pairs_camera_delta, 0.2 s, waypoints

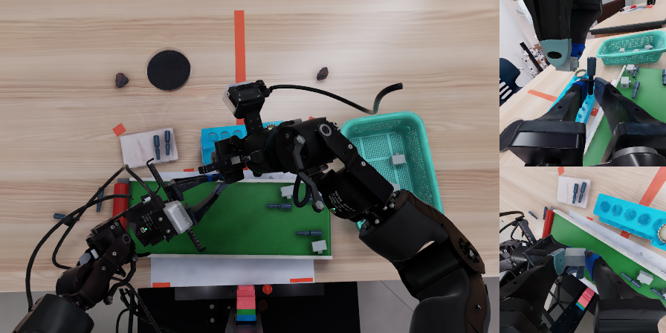R -39 -12 700, -56 7 83, 79 -27 55, 23. L -49 24 727, 86 -50 14, 47 86 17, 8. Camera 856, 1 -17 -99

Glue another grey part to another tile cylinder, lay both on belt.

R: position x=+4 y=+5 z=+2 rotation rx=-0.1 ry=+0.6 rz=+0.6 grip=-11 | L: position x=+0 y=+0 z=+0 rotation rx=+0.0 ry=-0.1 rz=+0.0 grip=-8
